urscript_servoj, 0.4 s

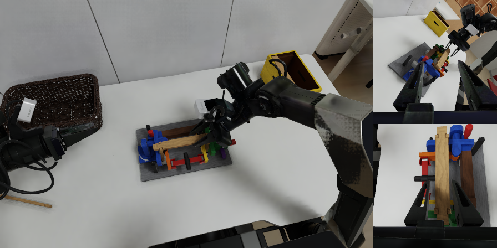R joints 27 116 -86 34 47 -48, 304 -39 135, -2 78 -63, 100 -1 -5, 32. L joints 6 100 -62 4 -72 -1, 336 200 225, 32 -93 -18, -70 -36 62, 50. Camera 43 44 671, 49 -11 -86, -22 -98 0
servoj([0.4690, 2.0261, -1.4932, 0.5871, 0.8262, -0.8431]) # right
rq_move(167) # right
servoj([0.0977, 1.7420, -1.0747, 0.0715, -1.2609, -0.0200]) # left
rq_move(116) # left

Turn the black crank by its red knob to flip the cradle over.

servoj([0.1335, 1.9462, -1.2572, 0.6566, 1.1488, -1.3802]) # right
rq_move(166) # right
rq_move(115) # left
